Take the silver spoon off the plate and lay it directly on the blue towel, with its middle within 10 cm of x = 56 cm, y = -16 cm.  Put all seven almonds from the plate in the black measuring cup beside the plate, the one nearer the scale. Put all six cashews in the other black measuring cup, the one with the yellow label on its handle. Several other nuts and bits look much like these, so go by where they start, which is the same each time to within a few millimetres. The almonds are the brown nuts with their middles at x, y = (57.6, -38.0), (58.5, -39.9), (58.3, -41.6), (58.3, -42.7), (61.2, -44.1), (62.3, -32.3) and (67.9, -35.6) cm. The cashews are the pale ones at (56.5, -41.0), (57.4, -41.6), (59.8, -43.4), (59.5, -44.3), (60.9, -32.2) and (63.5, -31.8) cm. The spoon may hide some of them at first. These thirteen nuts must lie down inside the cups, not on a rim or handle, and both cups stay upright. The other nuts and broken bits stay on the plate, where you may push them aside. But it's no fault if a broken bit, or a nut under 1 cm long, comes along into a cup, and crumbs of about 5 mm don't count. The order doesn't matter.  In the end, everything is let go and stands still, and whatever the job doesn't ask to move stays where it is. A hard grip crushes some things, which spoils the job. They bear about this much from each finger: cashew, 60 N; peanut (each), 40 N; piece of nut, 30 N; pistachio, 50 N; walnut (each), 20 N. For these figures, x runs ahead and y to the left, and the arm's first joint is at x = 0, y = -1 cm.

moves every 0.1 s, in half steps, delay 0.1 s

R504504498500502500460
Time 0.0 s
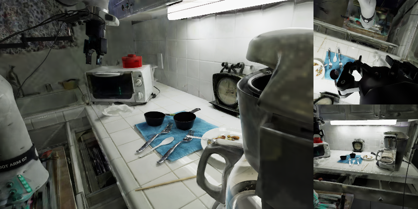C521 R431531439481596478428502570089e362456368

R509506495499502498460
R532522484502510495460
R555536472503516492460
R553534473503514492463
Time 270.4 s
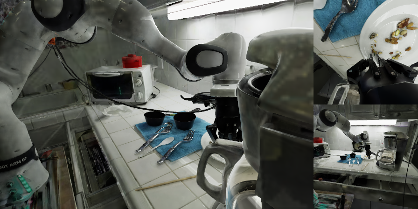C521 R546594362492595470596515522019e439489390

R506504499
hold
hold
hold
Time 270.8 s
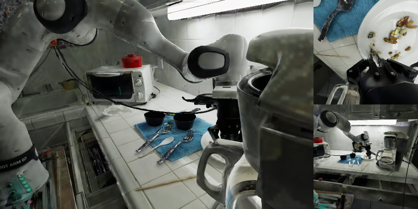C521 R547595361492595470596515522019e440491390

R498494501
R498496501
R496496500
R496498500
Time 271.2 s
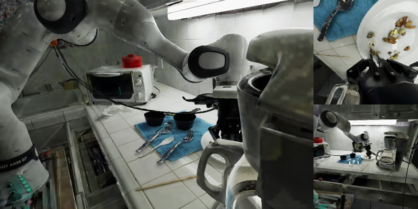C521 R547595361492595470596515522019e440491390

R496498500
R496498500
R496498500
R496498500
R496498500
R496498500
R496498500
R496498500
R496498500
R496498502
R498498501
R498500501
R498504501
R498510501
R498514501
R498514501
R498514501
R500514500498500501481
R500516500498500501481
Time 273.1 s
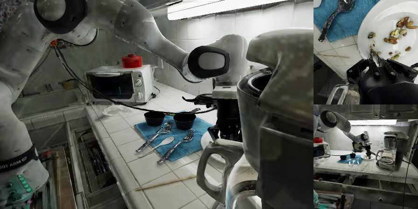C521 R547595362491595470596516522017e440491390

R500516500498500501485
R502516499499500498491
R501516497497500499491
R501516497497500499491
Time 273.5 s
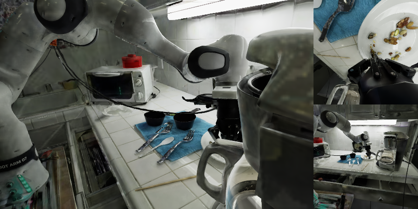C521 R547595362491595470596516521009e440491390

R501514497
R501512497
R501494497
R501476497
R501456497
R501434497
R501434497
R500440496
R499460494
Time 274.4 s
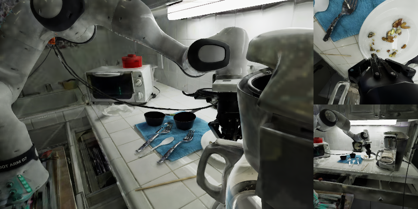C521 R547590362492595471597515521009e438489389

R500476491
R500484491
R500486491
R500486491
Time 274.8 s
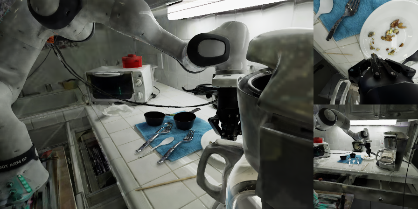C521 R547587363492596472597514520009e438488389

R500486491
R500486491
R501490493
R501494497
hold
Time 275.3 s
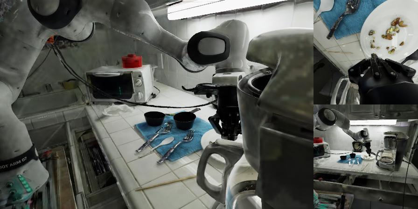C521 R547586362491595470597515521009e437488390

hold
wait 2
R496492505503498501491
R491484509504496500491
R473476532508490503491
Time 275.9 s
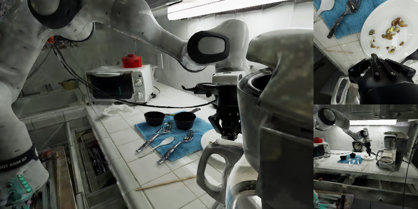C521 R547585362491595469596516522009e437487390

R455470552511486503491
R449474553511488503491
R436484564513486503491
R427494569513486503491
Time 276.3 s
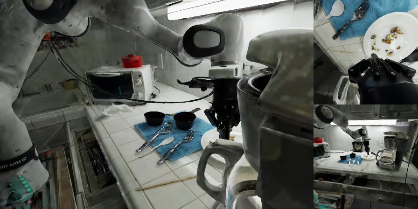C521 R544581367492595471595516527009e434483391

R420502577513484500491
R440504558511488499491
R441504560512488496491
R441504561512486496491
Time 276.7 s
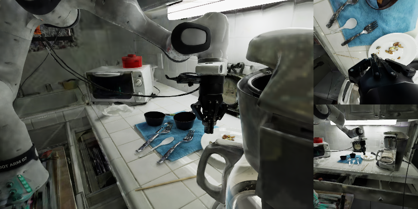C521 R535580376490596475592518534009e427477391

R435504571512484494491
R449504558511486495491
R445502560511486495491
R442502563512486494491
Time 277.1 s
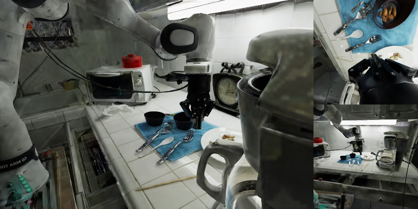C521 R527580385491597478590518540009e421472391

R437502570512484494491
R450502557510488493491
R447500559510488493491
R444500562512486494491
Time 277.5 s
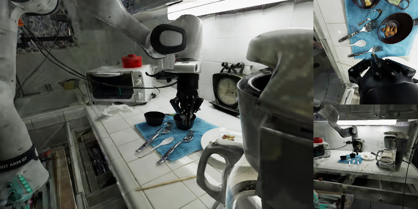C521 R519581393492598481587516547009e415468390

R437502570512486494491
R452502556512488492491
R450500559512488492491
R446500561512488492491
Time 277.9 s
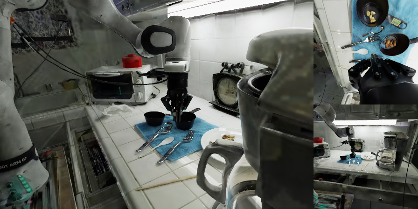C521 R512581402493598484584515553009e410465389

R438500572512486494491
R452500556510488493491
R451498559512488492491
R449498562512488492491
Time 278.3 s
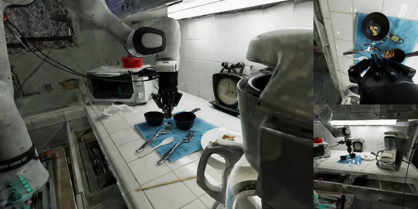C521 R504581411494599487580513559009e405462388

R440500571514486493491
R452500556512490492491
R450498559514488493491
R450498559514488493491
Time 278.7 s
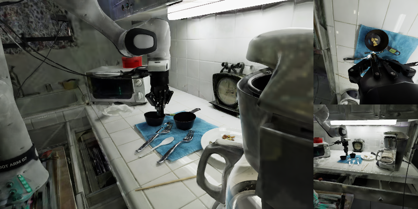C521 R497581419495599489576511564009e400460387

R457498556514488493491
R466508547517486494491
R473516536519482493491
R483528524517486494491
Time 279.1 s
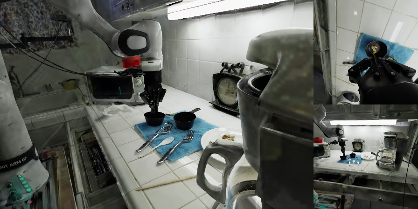C521 R491581425497600492570507571009e397459386

R491534518515492495491
R495534516513496495491
R498532514512500496491
R503530514509500495491
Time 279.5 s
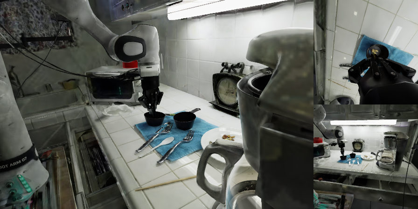C521 R489585426498600496566504575009e396459386

R506528512509502495491
R507528514509502495491
R507528514509502495491
R509528513507504496491
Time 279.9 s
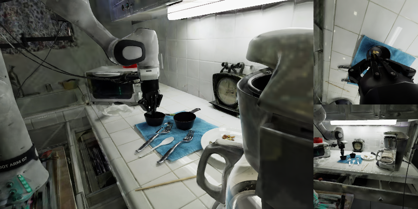C521 R488588426498600496565504576009e397459386

R508522512507504496514
R509516513507504496511
R509512513509504495511
R509508513509504495500
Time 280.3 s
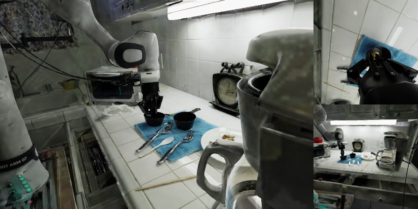C521 R488590426498600496565504576019e398459387

R506508512509504495500
R506508512507504496500
R505508509505502497500
R503506505
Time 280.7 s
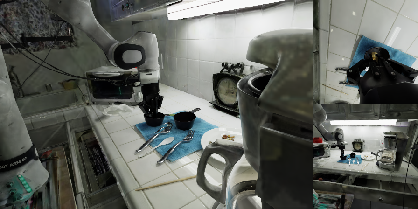C521 R489591427500600499566501575020e398459387

R502504504
hold
hold
hold
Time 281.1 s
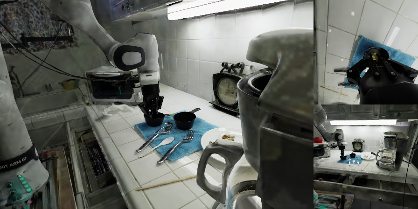C521 R489591428500600500566500575020e399460387

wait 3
R500492500
R500486500
R500460500
R500434500
R499412498
R493400495
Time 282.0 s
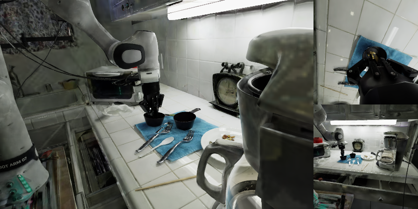C521 R490588429501600501566499575020e398459386

R491416491
R490436489
R491462487495500503500
R493478486493500504500
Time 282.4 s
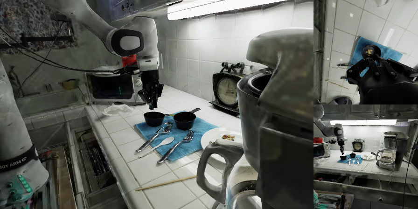C521 R490577429502600503566497575020e393457383

R493488486493500504500
R493490486493500504500
R495488485493500504500
R495488485493500504500
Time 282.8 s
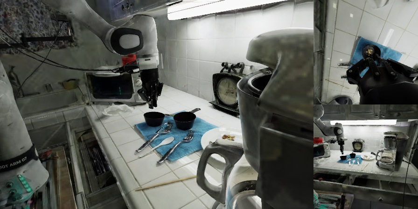C521 R490577429501600503566497575020e392457382

R496488488494500501500
R498490492
R498494496
hold
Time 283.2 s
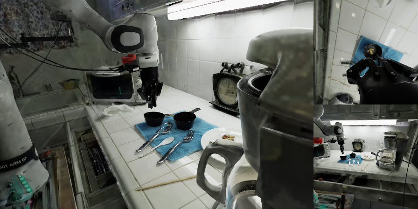C521 R489575428500600501565499576020e392457382

hold
hold
hold
hold
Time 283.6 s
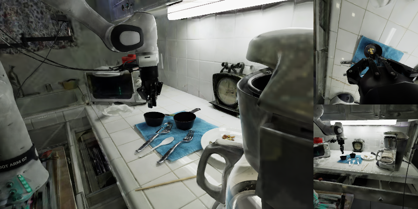C521 R489575427500600500566500575020e391457381

hold
hold
hold
hold
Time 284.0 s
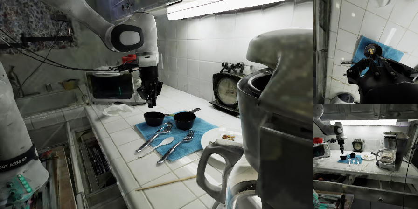C521 R489575428500600500566500575020e391457381

hold
hold
hold
hold
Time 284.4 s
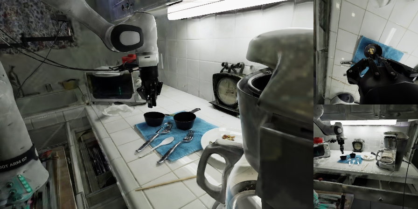C521 R489575428500600500566500575020e391457382

hold
hold
hold
hold
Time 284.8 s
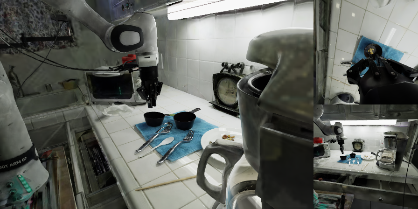C521 R489575428500600500566500575020e391457382

done
